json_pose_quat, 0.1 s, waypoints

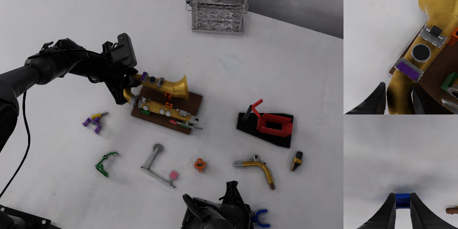R 211 -198 17, 25 -55 -80, 91 41 0, 13. L 442 184 62, 36 -49 -79, -82 -57 -1, 28. Camera 91 -45 899, 32 12 -94, 34 -94 0
{"right": {"position": [0.211, -0.198, 0.017], "rotation": [0.267, 0.516, 0.795, -0.174], "gripper": 0.013}, "left": {"position": [0.442, 0.184, 0.062], "rotation": [0.142, 0.840, -0.439, 0.287], "gripper": 0.028}}

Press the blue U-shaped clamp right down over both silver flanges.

{"right": {"position": [0.217, -0.180, 0.063], "rotation": [0.237, 0.560, 0.785, -0.114], "gripper": 0.000}, "left": {"rotation": [0.143, 0.841, -0.436, 0.288], "gripper": 0.000}}
